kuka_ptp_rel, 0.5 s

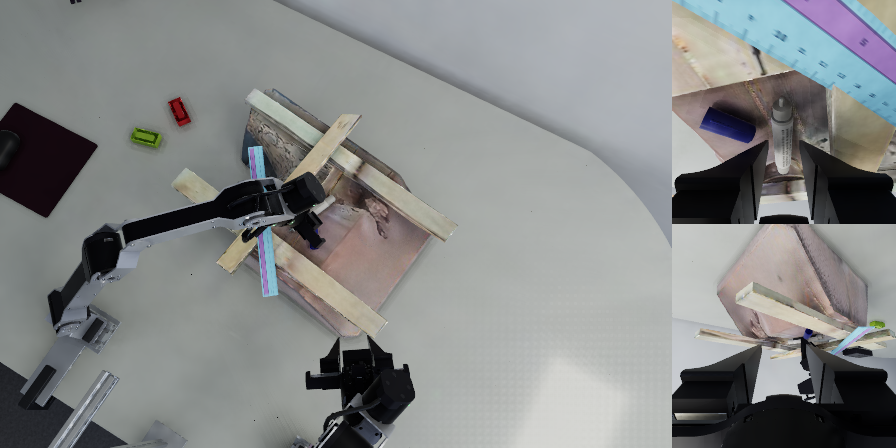R joints -11 48 53 -56 -32 -34, 229 -241 264, 62 42 -66, -56 83 -1, 47. L joints -40 127 120 -58 -9 -18, 416 -35 178, 41 -16 -90, 36 93 0, 31. Camera 119 -276 1290, 26 16 -95, 50 -86 -1

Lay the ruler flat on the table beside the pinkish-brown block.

R: GRIP(48.3)
L: PTP_REL {A1 -0.03, A2 0.52, A3 9.76, A4 -9.88, A5 -2.46, A6 -6.28}
L: GRIP(48.1)
